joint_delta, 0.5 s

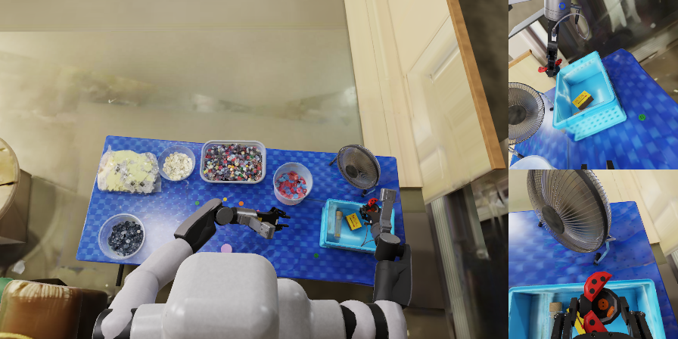R joints -27 26 19 -94 28 35 2, 349 -471 174, 62 -15 -77, -22 -98 2, 52. L joints -20 9 56 -56 22 -26 -36, 316 -154 161, 0 -86 -50, -86 25 -44, 24. Camera 58 -22 1419, 34 -2 -94, -2 -100 1

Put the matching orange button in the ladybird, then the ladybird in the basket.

R583423505536653496210458 L500500500500500500500499
